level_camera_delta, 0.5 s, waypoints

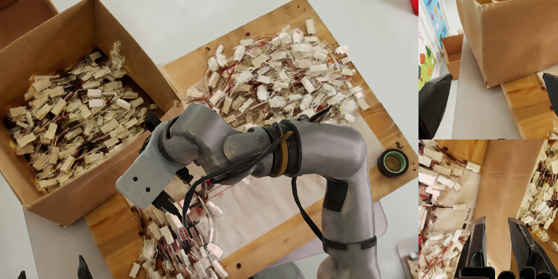R -83 672 174, -40 91 7, -72 -36 59, 21. L -232 727 13, -24 32 92, 97 -1 26, 82. Camera 873, 0 96 29, 100 0 0

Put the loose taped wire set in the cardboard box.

R584633413495445460501 L500500500
